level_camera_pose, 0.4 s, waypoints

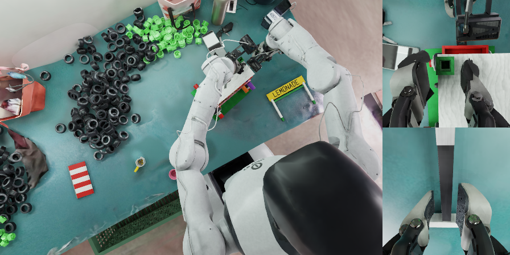R 335 1236 401, -16 97 -15, -68 0 73, 25. L 209 1060 335, 49 77 41, 63 2 -78, 34. Camera 1265, 0 100 4, 100 0 0
R584809350484597485432500573025 L552765334549577541563502422034

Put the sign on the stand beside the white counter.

R592799347485598486441502581034 L545752327550572548568501427075
